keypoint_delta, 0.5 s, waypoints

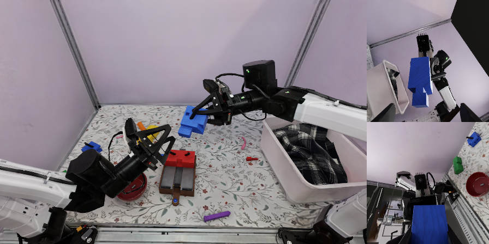R 38 296 385, -97 20 -13, 15 93 35, 36. L -41 317 323, 74 -33 59, -8 -91 -42, 78. Camera 649, 0 64 77, 100 1 0

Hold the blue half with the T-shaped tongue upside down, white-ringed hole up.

R501488500504523509490456487 L507495505497494499499502503
